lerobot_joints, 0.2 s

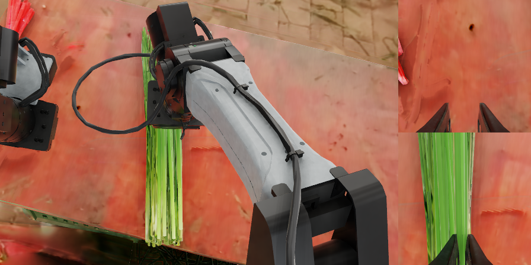R joints 30 107 86 -50 7 16, 379 18 123, 34 6 -94, 22 -98 2, 9. L joints 11 72 51 -41 4 7, 299 226 132, 47 2 -88, 5 -100 0, 25. Camera 4 -9 718, 51 -2 -86, 19 -97 13
{"right_j1.pos": 30.4, "right_j2.pos": 107.2, "right_j3.pos": 86.5, "right_j4.pos": -50.2, "right_j5.pos": 7.2, "right_j6.pos": 16.2, "right_grip.pos": 9, "left_j1.pos": 11.0, "left_j2.pos": 72.5, "left_j3.pos": 50.6, "left_j4.pos": -40.5, "left_j5.pos": 4.0, "left_j6.pos": 7.5, "left_grip.pos": 26}

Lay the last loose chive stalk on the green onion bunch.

{"right_j1.pos": 32.3, "right_j2.pos": 106.8, "right_j3.pos": 86.9, "right_j4.pos": -47.8, "right_j5.pos": 7.8, "right_j6.pos": 18.0, "right_grip.pos": 8, "left_j1.pos": 13.2, "left_j2.pos": 73.0, "left_j3.pos": 53.3, "left_j4.pos": -42.0, "left_j5.pos": 6.3, "left_j6.pos": 11.5, "left_grip.pos": 26}
